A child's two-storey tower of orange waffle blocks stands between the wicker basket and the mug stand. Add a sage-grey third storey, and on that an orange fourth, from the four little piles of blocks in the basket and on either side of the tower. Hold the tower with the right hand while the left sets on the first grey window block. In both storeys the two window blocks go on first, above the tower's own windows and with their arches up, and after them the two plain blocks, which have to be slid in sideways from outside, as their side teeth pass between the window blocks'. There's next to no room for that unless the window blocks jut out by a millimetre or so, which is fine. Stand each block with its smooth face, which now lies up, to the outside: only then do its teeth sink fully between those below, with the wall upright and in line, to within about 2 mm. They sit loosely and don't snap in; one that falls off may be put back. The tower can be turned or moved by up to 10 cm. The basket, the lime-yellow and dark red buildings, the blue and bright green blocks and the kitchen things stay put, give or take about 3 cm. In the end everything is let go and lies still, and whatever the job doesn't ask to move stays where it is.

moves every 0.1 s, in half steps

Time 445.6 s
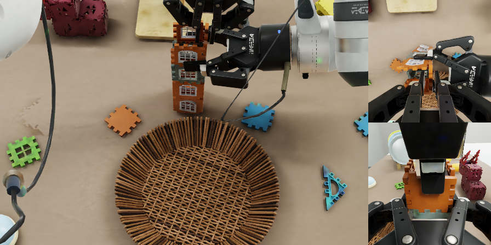C560 R496677392402517507507500600057e589593297 L504670391496600502600504491020e425597303

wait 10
L501494498
L501488498
L498472499
L500458500
L500446500500500500508
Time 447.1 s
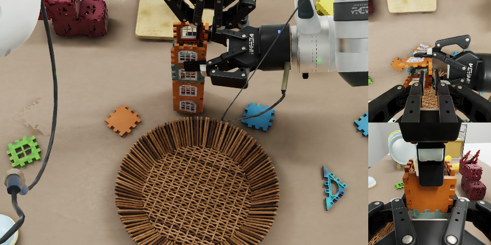C560 R496677392402517507507500600057e589593297 L504665391496600501600505491020e425597303

L500440500500500500508
L499450502500490497507
L497462503498480496500
L494480508498450493500
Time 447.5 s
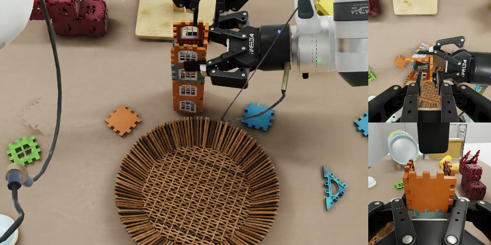C560 R496677392402517507507500600057e589593297 L504659392496600502600504496028e426597302

L492490509498424490500
L487496513498394490500
L486498517499374492500
L486496520501364496500
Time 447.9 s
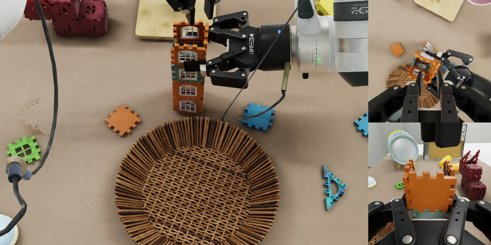C560 R496677392402517507507500600057e589593297 L501659394498600499590502544028e425597303

L489494519503358497500
L491494521504360495500
L492494519504362495500
L493498518504384495500
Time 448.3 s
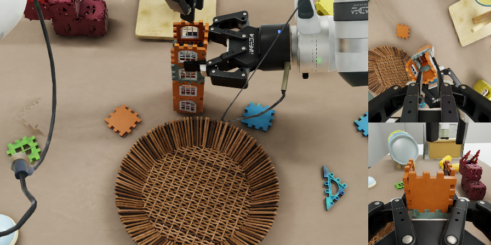C560 R496677392402517507507500600057e589593297 L499659396498600498542503591028e426597303

L496502517504404495500
L500512513504436495500
L504522511504460495500
L506526508504478495500
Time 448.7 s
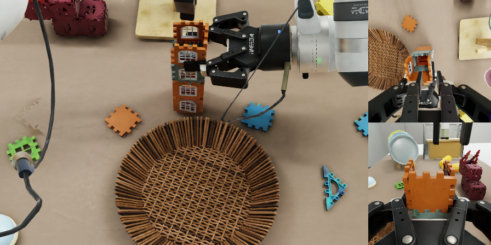C560 R496677392402517507507500600057e589593297 L498660398497600498513502599028e426597303

L506530505502486494500
L505522504502490494500
L502514504502492494500
L502508504504492495500
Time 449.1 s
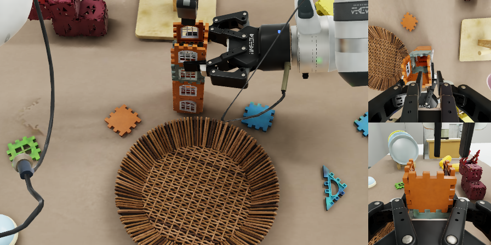C560 R496677392402517507507500600057e589593297 L498663398498600498511502599028e427598303

L502504504504492495500
L503504503504492495500
L503504503504494495500
L500502500503496497500
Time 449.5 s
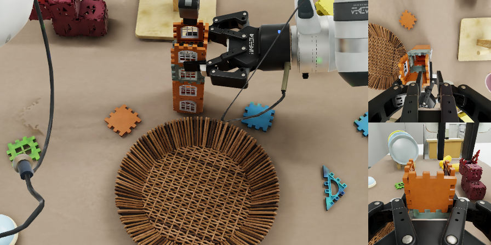C560 R496677392402517507507500600057e589593297 L499664399499600499509501600028e427598303

hold
L497496495
L497494495
L498496496
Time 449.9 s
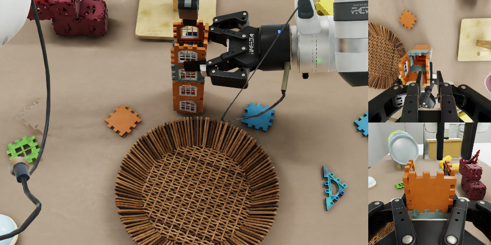C560 R496677392402517507507500600057e589593297 L499663398500600500508500600028e426597302

hold
hold
hold
hold
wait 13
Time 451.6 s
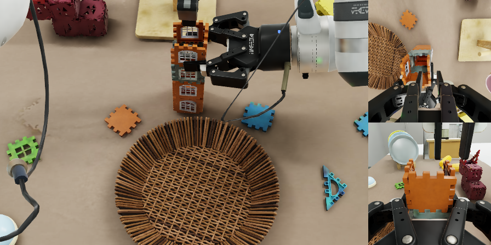C560 R496677392402517507507500600057e589593297 L498664398500600500508500600028e426596302

hold
hold
hold
hold
hold
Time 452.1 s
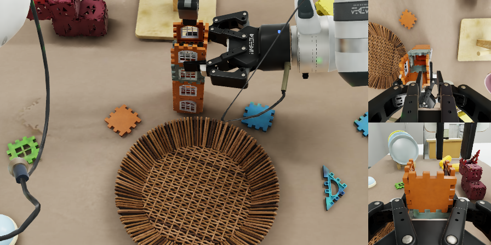C560 R496677392402517507507500600057e589593297 L499664398500600500508500600028e426597302

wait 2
R500500500500500500506 L498504499
R500500500500500500506 L498508499
R500500500500500500506 L498516499
L498522499
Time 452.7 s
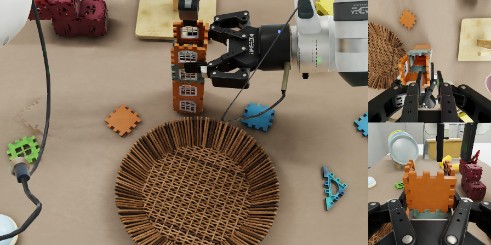C560 R496677392402517507507500600063e589593297 L499664398500600499508501600028e426597302

L498526499
L497528497
L495524496500500500490
L495522496500500500490
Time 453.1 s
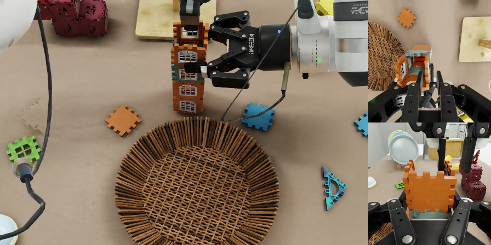C560 R496677392402517507507500600063e589593297 L499668399500600499508501600022e427598303

L495516496500500500491
L494512495
L494508495
L494506495
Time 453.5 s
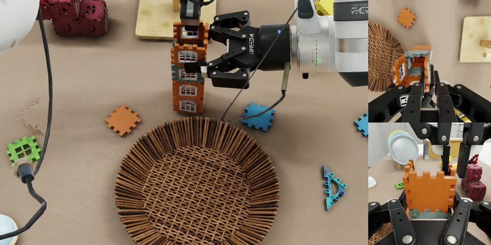C560 R496677392402517507507500600063e589593297 L499669399500600499508501600018e427598303

L494504495
L494504495
L494504495
L494500495
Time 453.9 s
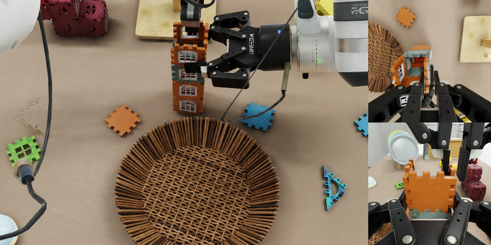C560 R496677392402517507507500600063e589593297 L499670399500600499508501600018e427598303

L493498496
L493494496
L495494496
L497496497
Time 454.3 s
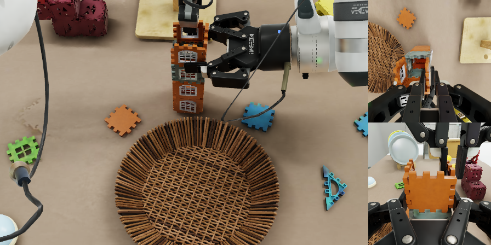C560 R496677392402517507507500600063e589593297 L498669398499600499508501600018e426597302

hold
hold
hold
hold
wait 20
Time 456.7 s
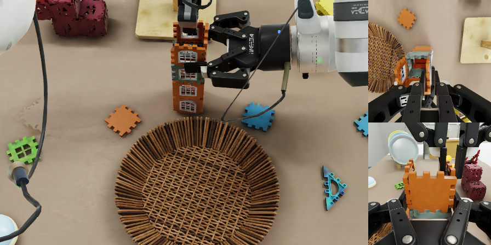C560 R496677392402517507507500600063e589593297 L498670398500600499508501600018e426597302

hold
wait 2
L498500499500500500494
L498500499500500500494
L498500499500500500494
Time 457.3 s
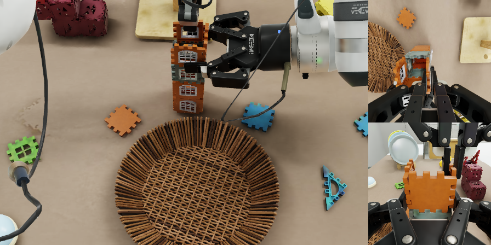C560 R496677392402517507507500600063e589593297 L499669398500600499508501600012e426597302

hold
hold
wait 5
L500500497500500500488
L500500497500500500488
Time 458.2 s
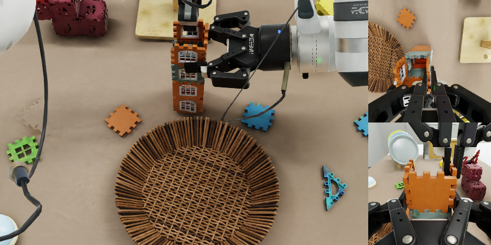C560 R496677392402517507507500600063e589593297 L499669398500600499508501600008e426597302

L498500499500500500489
L498500499500500500493
L498500499500500500493
L498500499500500500493
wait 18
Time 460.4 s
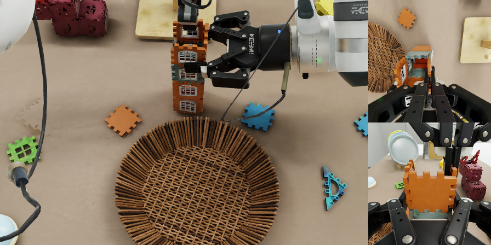C560 R496677392402517507507500600063e589593297 L498670398500600499508501600006e426597302

R500500500500500500525
R500500500500500500525
R500500500500500500524
R500500500500500500512
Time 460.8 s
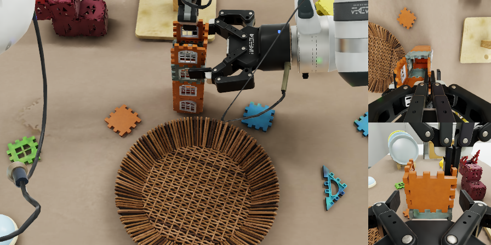C560 R496677392402517507507500600087e589593297 L498670398500600499508501600006e426597302

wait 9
R504500498
R508498499
R520496498
R529494496
R542490493
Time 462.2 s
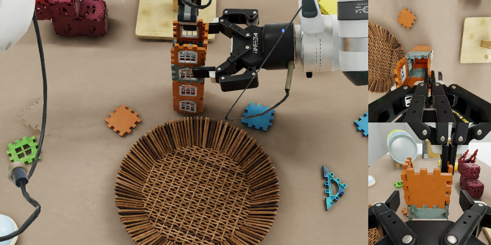C560 R498677393402518508508500600087e590593297 L498670398500600499508501600006e426597302

R554486488
R571482484
R582478480
R589474478
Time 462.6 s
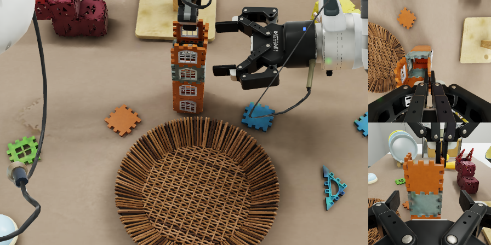C560 R507677393402517507507500600087e592592296 L498670398500600499508501600006e426597302

R589470475
R575472466
R563474459
R540476437
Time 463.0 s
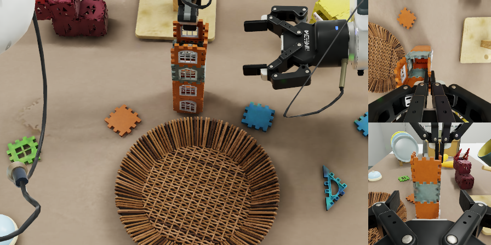C560 R518675391402517507507500600087e595590292 L498670398500600499508501600006e426597302

R524478418
R511478400
R507478386
R506478406
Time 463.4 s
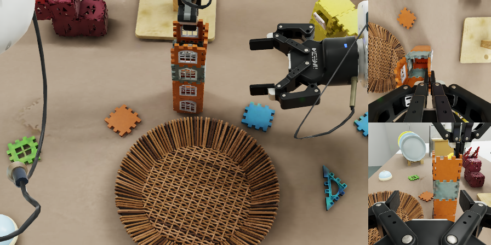C560 R519674380402518505506503600087e594587285 L498670398500600499508501600006e426597302

R505476403507504501500
R503474406507504504500
R503476419507504504500
R502476423507504504484
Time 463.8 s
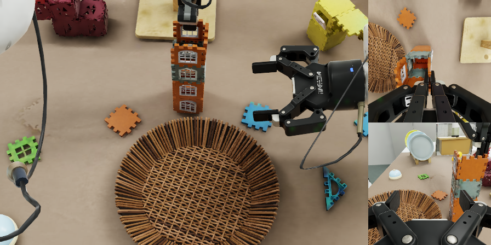C560 R519674369402519504505503600087e593583275 L498670398500600499508501600006e426597302

R501476430507506504484
R500476438507506504485
R498476443506506505500
R497476456506504505500
